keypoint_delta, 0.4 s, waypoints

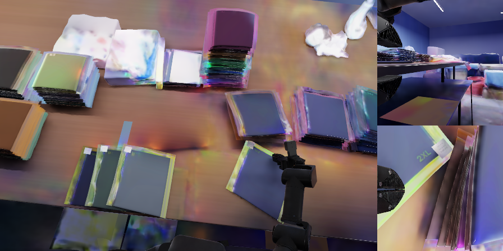R 517 1300 508, -14 80 58, 97 0 24, 0. L 210 1334 62, 99 0 15, 0 100 0, 45. Camera 1343, 2 88 48, 100 -2 0

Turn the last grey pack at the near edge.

R524510526506503498507504496 L500500500500504500500495500
